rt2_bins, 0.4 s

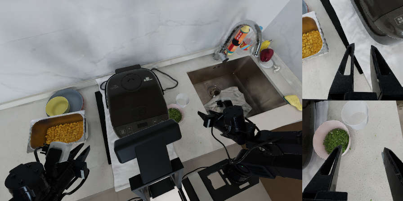R 231 -297 165, 73 2 -68, -19 -95 -23, 53. L 251 197 274, 64 -42 -64, -54 -84 1, 19. Camera 133 8 759, 37 -15 -92, -36 -93 1

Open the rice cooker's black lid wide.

0 142 158 85 128 151 115 154 155 54 122 148 150 93 237
